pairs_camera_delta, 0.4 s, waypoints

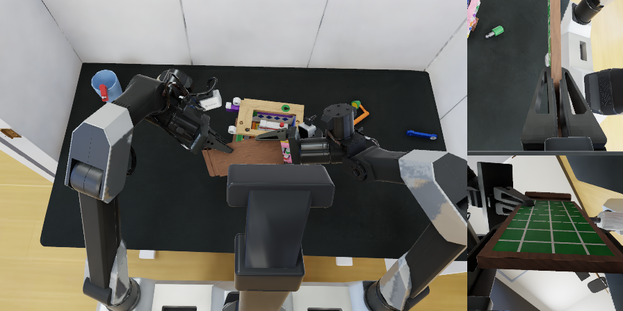R 72 -5 790, -95 5 32, 22 82 52, 82. L -14 -18 787, 85 45 29, 1 52 -85, 8. Camera 968, -1 -39 -92

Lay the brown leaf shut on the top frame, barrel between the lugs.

R: position x=+1 y=+1 z=+1 rotation rx=-0.2 ry=+0.5 rz=-0.1 grip=-41 | L: position x=+0 y=-1 z=+0 rotation rx=+0.0 ry=+0.0 rz=-0.1 grip=+15
